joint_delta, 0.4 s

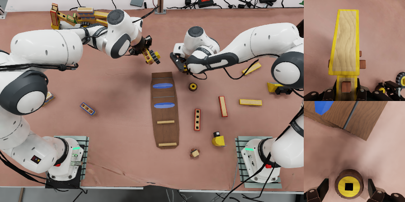R joints 15 39 22 -107 -23 142 -70, 510 -155 16, -1 0 -100, 87 50 0, 74. L joints -30 20 -8 -114 -4 152 -64, 534 89 184, 21 -26 -94, 46 -82 33, 32. Camera -49 27 1057, 31 3 -95, 0 -100 -3

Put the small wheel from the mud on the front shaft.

R505502494500494507513499 L500500500500500500500468
